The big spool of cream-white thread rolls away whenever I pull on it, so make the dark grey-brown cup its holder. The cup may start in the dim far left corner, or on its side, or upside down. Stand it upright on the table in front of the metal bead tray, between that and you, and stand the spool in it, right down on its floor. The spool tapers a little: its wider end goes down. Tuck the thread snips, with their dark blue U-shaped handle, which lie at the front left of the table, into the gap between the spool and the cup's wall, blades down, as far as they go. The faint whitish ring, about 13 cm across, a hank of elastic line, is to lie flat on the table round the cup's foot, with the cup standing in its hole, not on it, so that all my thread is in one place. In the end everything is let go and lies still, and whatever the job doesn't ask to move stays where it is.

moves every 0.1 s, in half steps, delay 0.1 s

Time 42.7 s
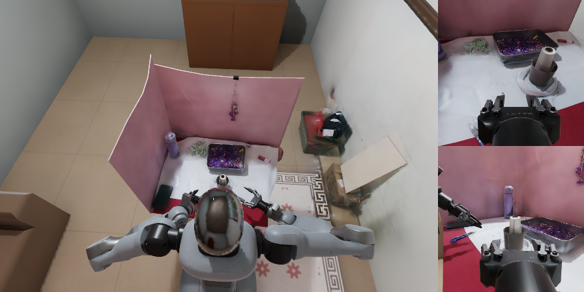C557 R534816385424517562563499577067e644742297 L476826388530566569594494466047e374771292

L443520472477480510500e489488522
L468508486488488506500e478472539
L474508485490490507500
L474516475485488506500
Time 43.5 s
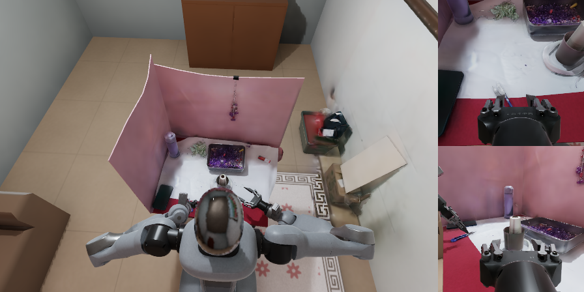C557 R534816385424518562563499577067e644742297 L462834379510583555599498486047e374770296

L491508486493494502500
L492504491496494502500
L494504488496496502500e496494519
L494506488496496502500e494488525
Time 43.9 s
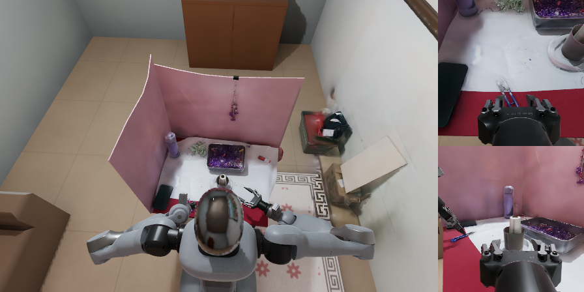C557 R534816385424518562563499577067e644742297 L460836376506585552599499490047e373770298

L493504492496496502500
L493504492493496502500
L494502498
L496498505e496492512
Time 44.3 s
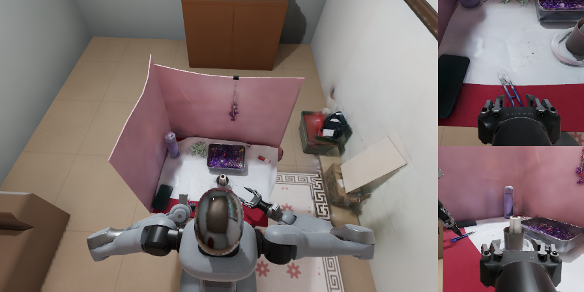C557 R534816385424518562563499577067e644742297 L459837373504588548600500492047e373769301

L498498506e494490511
hold
hold
hold
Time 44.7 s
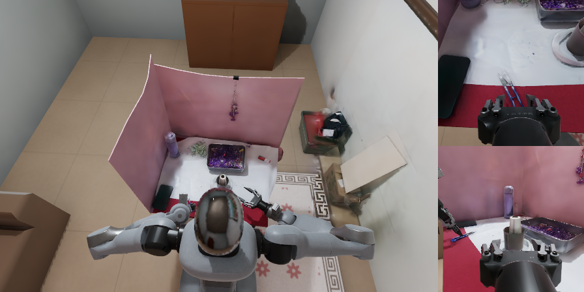C557 R534816385424518562563499577067e644742297 L459837373503588548600500493047e372768302

hold
L497504500
L496510499
L495514496
L498516496
L498516496
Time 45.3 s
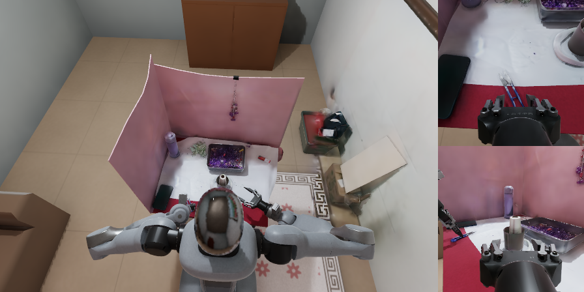C557 R534816385424518562563499577067e644742297 L458838374503587549600500493047e372768302

L500514497e496492509
L501514496e496494509
L500514500
L498516499
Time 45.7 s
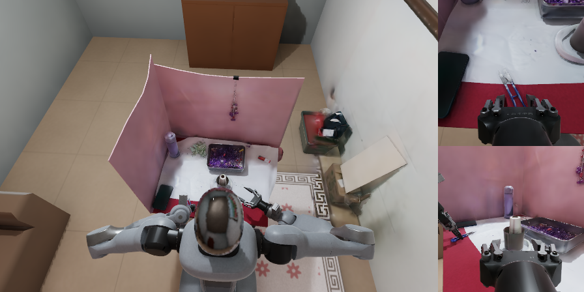C557 R534816385424518562563499577067e644742297 L458841374503587548600500493047e372767303

L500518497
L500500500500500500500
L500500500
hold
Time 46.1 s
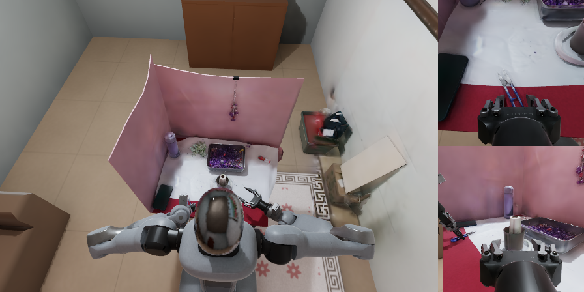C557 R534816385424518562563499577067e644742297 L459841375504587550600500493047e372767303

hold
L498500499502500501488
L498498499502500501488
L500498497500500500479
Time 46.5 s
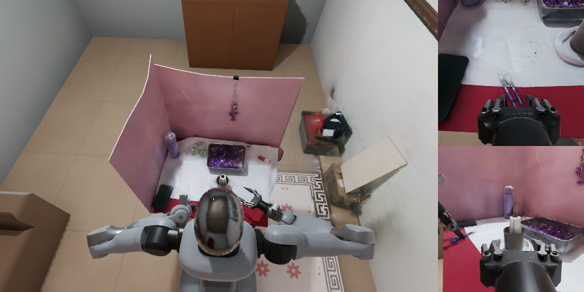C557 R534816385424518562563499577067e644742297 L458841375503587550600500493041e372768303

L502498497498500499486
L501498498500500500491
hold
hold
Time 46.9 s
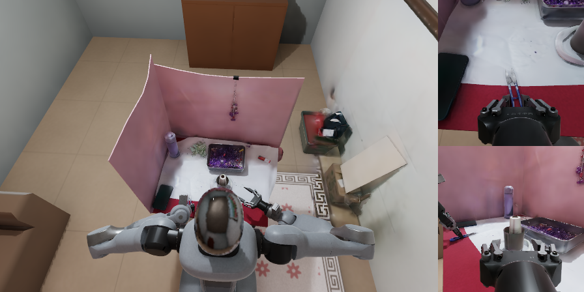C557 R534816385424518562563499577067e644742297 L458841375503587549600500493025e372767303

hold
hold
L500500500500500500476
L500500500500500500476
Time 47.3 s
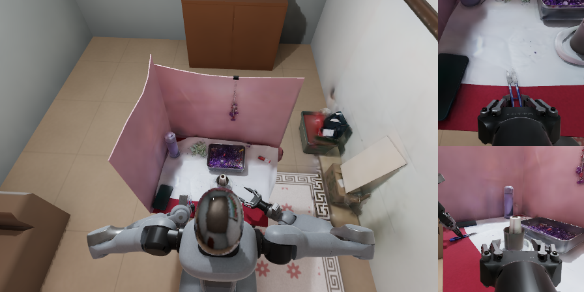C557 R534816385424518562563499577067e644742297 L458841375503587550600500493024e372768303

L500500500500500500478
L500500500500500500478
L500500500500500500478
L502478524
L507456548
L505462546
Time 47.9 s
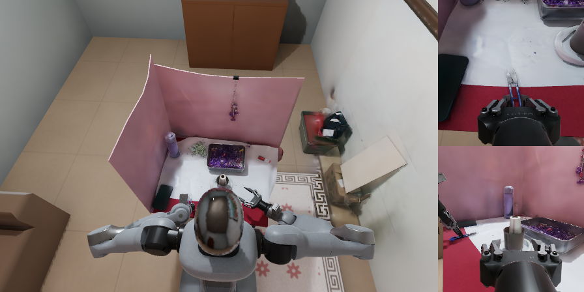C557 R534816385424518562563499577067e644742297 L459839376503588548600501493023e372768304

L502484521e496494515
Le494488508
hold
hold
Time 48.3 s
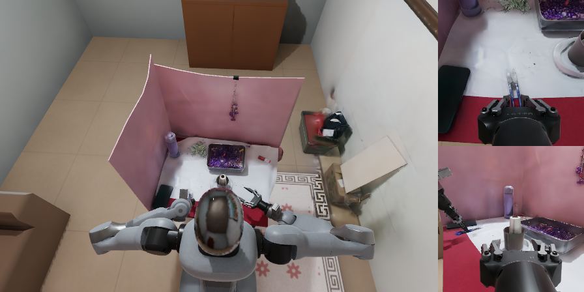C557 R534816385424518562563499577067e644742297 L459835381503587550600501493023e373768308

hold
L514482508508512496490
L526464515518526493490
L529458512519530494490
L529458512519530494490
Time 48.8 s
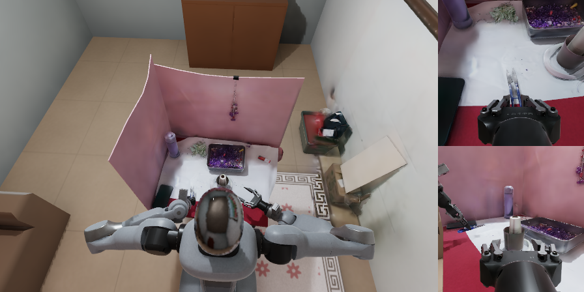C557 R534816385424518562563499577067e644742297 L463831383512582556598498481023e369762308

L530458513519530494490e472420511
L529460512519530494490
L529460512519530494490
L528460513519530494490
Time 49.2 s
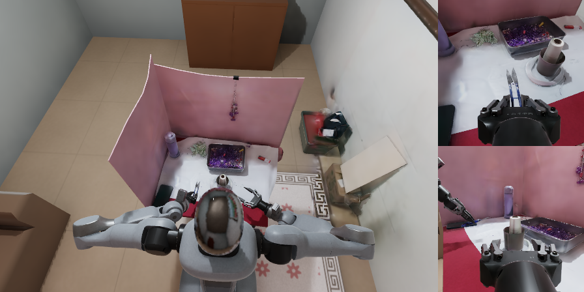C557 R534816385424518562563499577067e644742297 L469822386529573563592498460023e364746309

L529460512519530494490
L526460515519528494490
L525462516518528496490
L525462516521530496490
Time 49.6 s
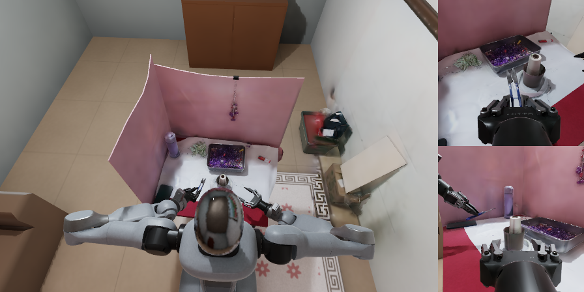C557 R534816385424518562563499577067e644742297 L477813389548561563579502439023e362732311

L526458519521530496490
L523462520519528494490
L523458522522528494490
L523460520521528496490
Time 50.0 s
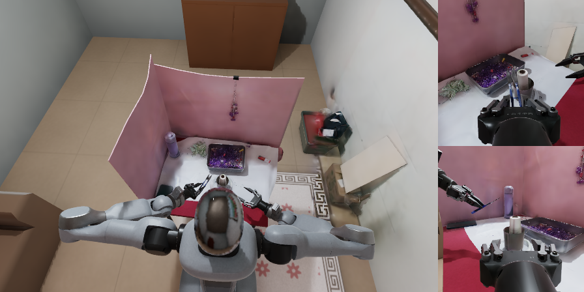C557 R534816385424518562563499577067e644742297 L483805391562550560566507425023e361725312

L511476516529526512490
L499492512537526528490
L498502503547532541490
L500500503557538548490
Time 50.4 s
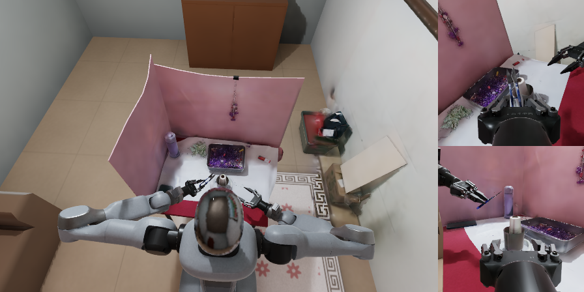C557 R534816385424518562563499577067e644742297 L485801393569545557546533418023e361724312

L500500500563540553490
L501498498566542555490
L502500497566544555490
L502502497565544554490
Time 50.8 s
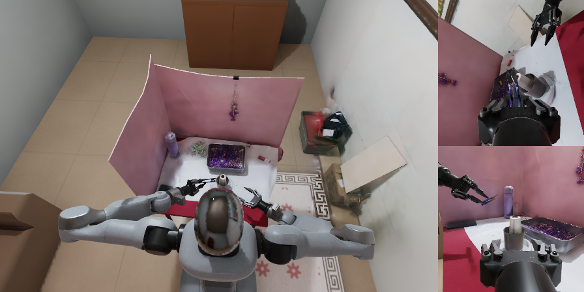C557 R534816385424518562563499577067e644742297 L485800394568545557499579439023e361725312

L500504497563544555490
L500504497565544557490
L500502497566544555490
L501504496565544554490
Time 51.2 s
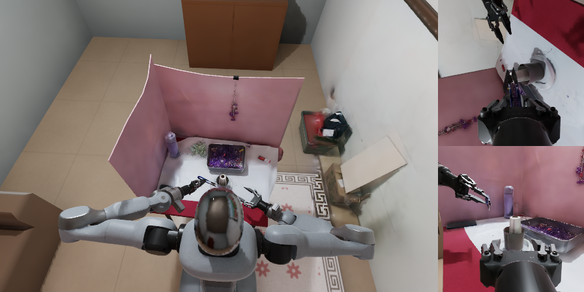C557 R534816385424518562563499577067e644742297 L485800394568545557451586491023e361725312

L501506496563544555490
L498506499565542557490
L498504499563540553490
L498504496560540550490
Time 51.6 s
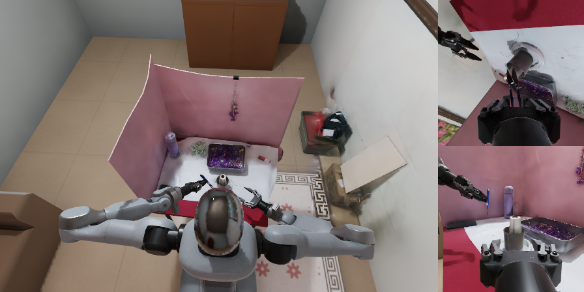C557 R534816385424518562563499577067e644742297 L486800394568545557427550547023e361726311

L497506498549532545490
L496508499539526537490
L527508508525514526490
L551510519516502519490
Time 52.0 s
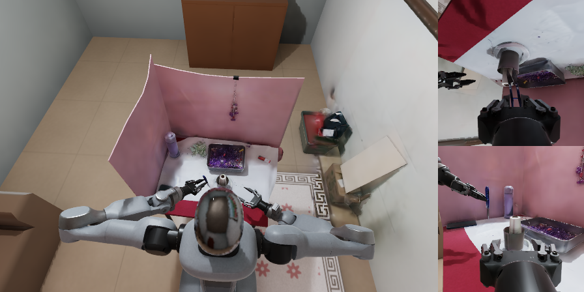C557 R534816385424518562563499577067e644742297 L486802394567546558432507573023e362729311

L562496524513498512490e533678483
L541494516507498508490e530616487
L530498513505498506490
L530500513507500508490
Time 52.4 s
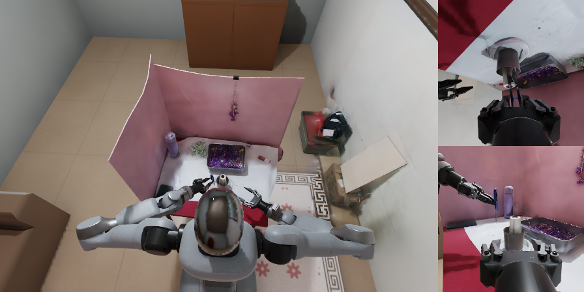C557 R534816385424518562563499577067e644742297 L495803397562549562432495573023e367755309

L533502510505500506490
L523502510505500506490
L518502509504500505490
L514502508
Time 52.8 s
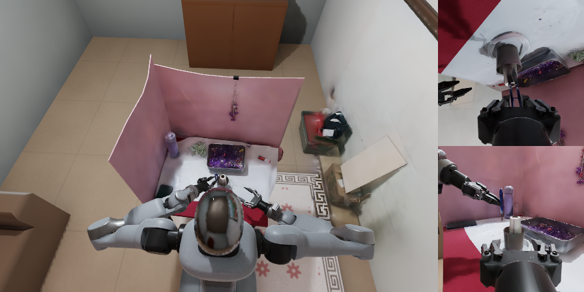C557 R534816385424518562563500577067e644742297 L500803399560549563432489572023e372767312

L515502506503498502490
L514502505504498505490
L515504504e508506529
L511500506503500502490e501494531
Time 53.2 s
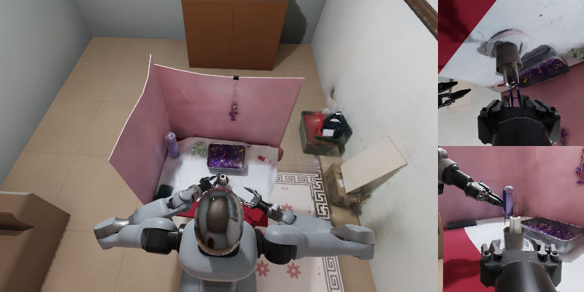C557 R534816385424518562563500577067e644742297 L503804400558550565432486572023e376772314

L505502504
hold
hold
hold
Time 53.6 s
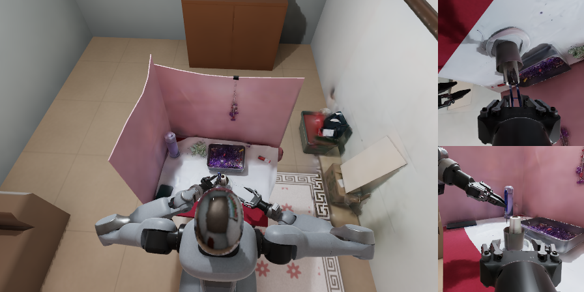C557 R534816385424518562563500577067e644742297 L504804401557550565432485571023e376772317

L500516500
L500532500
L500550497
L500554497
L500554497e500500503
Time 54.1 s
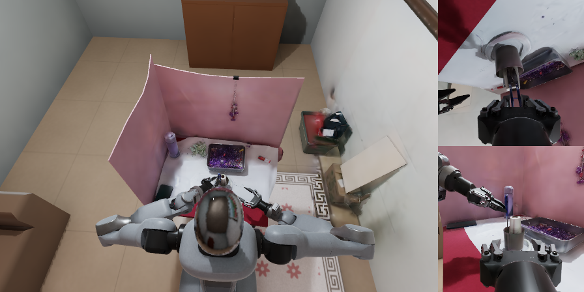C557 R534816385424518562563500577067e644742297 L504809401557549566432484571023e376772316

L500554497e500500503
L497546500
L498542499
L500534497
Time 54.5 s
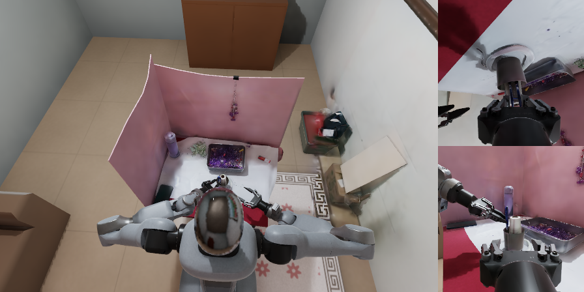C557 R534816385424518562563500577067e644742297 L504818402557549566432484571023e377773316

L500528497
L500516497499500502514
L501510496499502502512
L500504497500502500510
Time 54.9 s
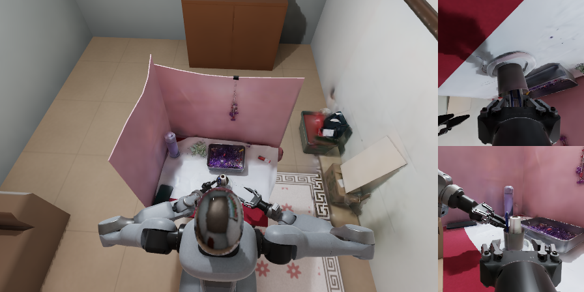C557 R534816385424518562563500577067e644742297 L504822401557549566432484571027e377774316

hold
hold
L500502497
hold
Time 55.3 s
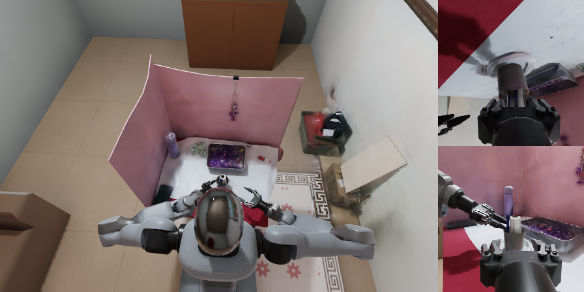C557 R534816385424518562563500577067e644742297 L504822401557549566432484572033e377773316

L490490487
L481478478
L472464471500498500527
L465458466501500498527
L460452457500500497519
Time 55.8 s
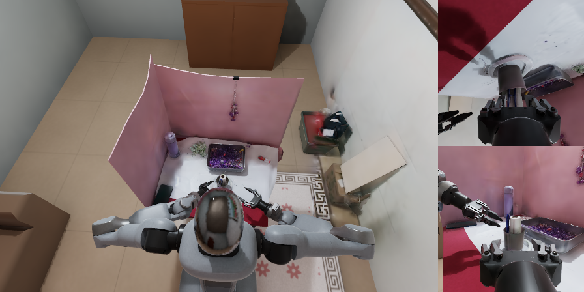C557 R534816385424518562563500577067e644742297 L499819397557550565432484571048e372766314

L453450452500500500505
L476464469
L497484488
L503496500
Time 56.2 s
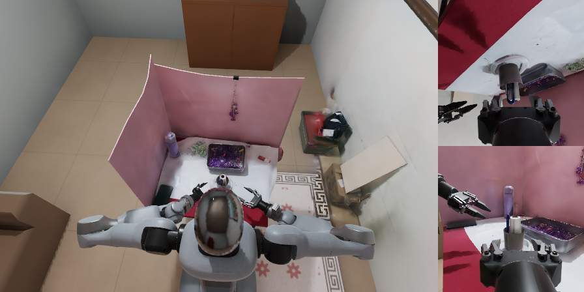C557 R534816385424518562563500577067e644742297 L492812390557550565432484572059e366751311

L500496503
L500496503
L500496503
hold
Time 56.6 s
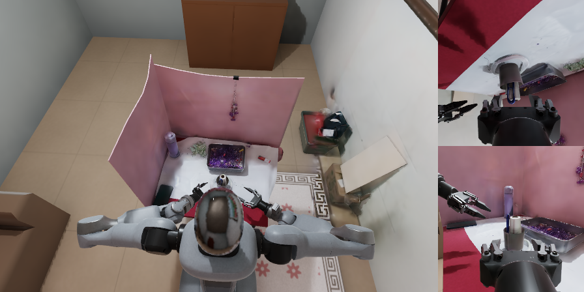C557 R534816385424518562563500577067e644742297 L492812390557550565432484572059e366751311

hold
hold
hold
hold
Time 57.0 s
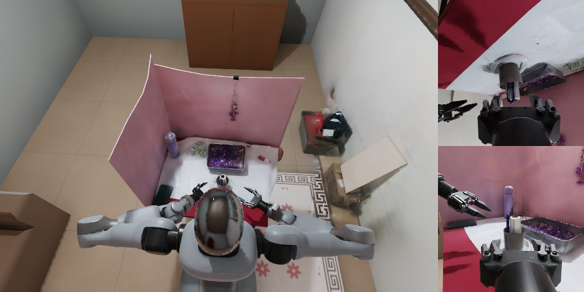C557 R534816385424518562563500577067e644742297 L492812390557550565432484572059e366751311

hold
hold
hold
hold
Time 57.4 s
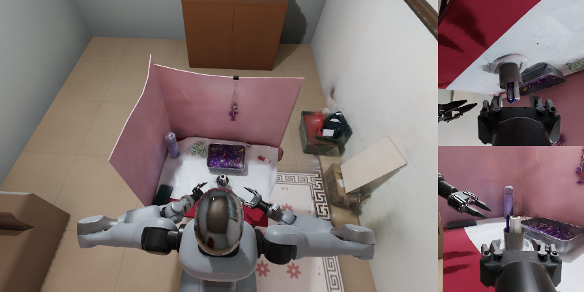C557 R534816385424518562563500577067e644742297 L492812390557550565432484572059e366751311

done
